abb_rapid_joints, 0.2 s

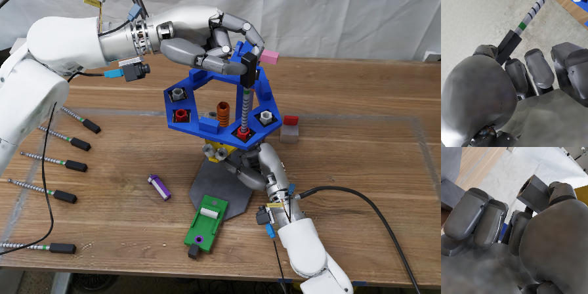R joints -60 -15 -24 -84 -5 29 -9, 531 29 163, 27 96 1, -96 27 0, 32, tips -31 -146 235, -28 -188 237, -7 -141 131, 15 -145 126, 32 -144 124. L joints 17 43 28 -102 -41 -2 -49, 448 -10 474, -57 -77 -29, 80 -60 2, 15, tips -46 149 235, -45 171 235, -18 134 146, 1 139 144, 16 150 121. Camera 2 10 853, 61 3 -79, 5 -100 1
T_ROB_R: MoveAbsJ [-60.1,-14.8,-23.9,-83.9,-4.9,29.4,-9.2], vmax, fine, tool0;
T_ROB_R: g_MoveTo 31.7;
T_ROB_R: Set_thumb [-31.0,-145.8,234.8];
T_ROB_R: Set_index [-28.5,-188.3,236.9];
T_ROB_R: Set_middle [-6.7,-140.7,131.4];
T_ROB_R: Set_ring [15.2,-145.2,126.3];
T_ROB_R: Set_little [31.7,-144.2,124.2];
T_ROB_L: MoveAbsJ [17.2,43.2,28.1,-102.4,-41.2,-1.5,-48.9], vmax, fine, tool0;
T_ROB_L: g_MoveTo 14.8;
T_ROB_L: Set_thumb [-45.6,148.7,234.8];
T_ROB_L: Set_index [-45.0,171.0,235.2];
T_ROB_L: Set_middle [-17.5,134.4,146.0];
T_ROB_L: Set_ring [1.3,138.5,143.5];
T_ROB_L: Set_little [16.1,149.6,121.4];

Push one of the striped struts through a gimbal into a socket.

T_ROB_R: g_MoveTo 0.0;
T_ROB_R: Set_thumb [-31.2,-145.3,234.9];
T_ROB_R: Set_index [-28.4,-187.9,236.8];
T_ROB_R: Set_little [31.7,-144.1,124.4];
T_ROB_L: MoveAbsJ [18.6,43.0,28.9,-101.7,-39.7,-3.7,-49.2], vmax, fine, tool0;
T_ROB_L: g_MoveTo 0.0;
T_ROB_L: Set_index [-44.9,170.8,235.1];
